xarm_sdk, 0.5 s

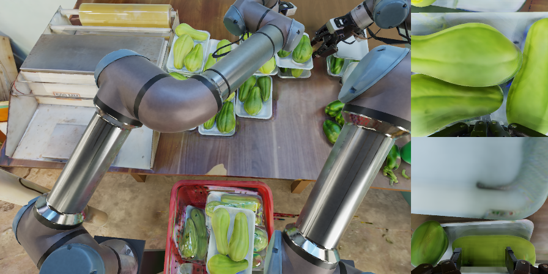R 816 -323 73, 0 60 -80, -100 2 1, 61. L 805 -170 93, 12 -31 -94, 99 3 11, 0. Camera 74 2 752, 44 8 -89, 9 -100 -5
right.set_servo_cartesian([815.6, -322.8, 72.8, 179.2, 36.9, -91.4])
right.set_gripper_position(588)
left.set_servo_cartesian([804.6, -170.1, 93.2, 173.1, 18.0, 89.5])
left.set_gripper_position(0)

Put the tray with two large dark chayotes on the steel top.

right.set_servo_cartesian([816.0, -318.7, 77.8, 179.5, 36.9, -91.1])
right.set_gripper_position(587)
left.set_servo_cartesian([804.1, -171.5, 95.8, 173.1, 22.4, 89.5])
left.set_gripper_position(1)
